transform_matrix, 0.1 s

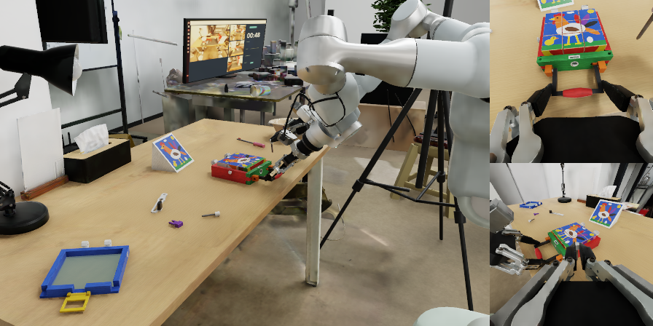R 588 -108 100, 61 71 -35, 76 -66 0, 11. L 545 -4 18, 68 -9 -73, -13 -99 1, 87. Camera 121 1120 484, 40 -86 -33, -91 -42 0
right matrix: 0.235 0.755 0.612 0.588 0.266 -0.656 0.707 -0.108 0.935 -0.004 -0.355 0.100; gripper: 0.011
left matrix: 0.723 -0.126 0.679 0.545 -0.088 -0.992 -0.090 -0.004 0.685 0.005 -0.728 0.018; gripper: 0.087

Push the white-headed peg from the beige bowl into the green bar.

right matrix: 0.203 0.753 0.625 0.587 0.231 -0.657 0.717 -0.096 0.952 -0.001 -0.308 0.098; gripper: 0.000
left matrix: 0.723 -0.126 0.679 0.545 -0.087 -0.992 -0.091 -0.004 0.685 0.007 -0.729 0.018; gripper: 0.076
